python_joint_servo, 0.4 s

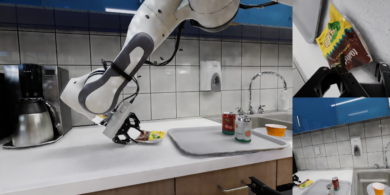R joints 35 52 18 -84 -57 95 52, 532 333 29, 28 -72 -64, -22 60 -77, 45. Camera -71 427 234, 97 -22 -6, -22 -97 -3
arm.servo_j([0.611, 0.901, 0.306, -1.459, -0.995, 1.657, 0.907])
arm.gripper.move(0.045)

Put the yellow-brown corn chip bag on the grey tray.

arm.servo_j([0.607, 0.897, 0.311, -1.475, -0.988, 1.663, 0.904])
